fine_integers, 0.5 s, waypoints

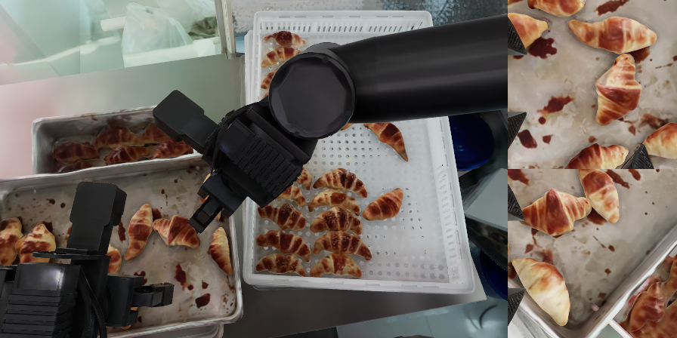R 335 88 321, 4 29 -96, 75 -65 -17, 61. L 212 197 322, 10 -11 -99, -20 -98 9, 51. Camera 165 36 921, 36 -3 -93, -10 -100 0
33498,8833,32107,-26323,-11713,-2215,6060,21156,19656,32161,30200,-2907,1695,5092

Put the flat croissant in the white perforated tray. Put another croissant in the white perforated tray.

30669,14103,31167,-25816,-12178,-2432,6114,20059,25816,30902,30327,558,623,5148
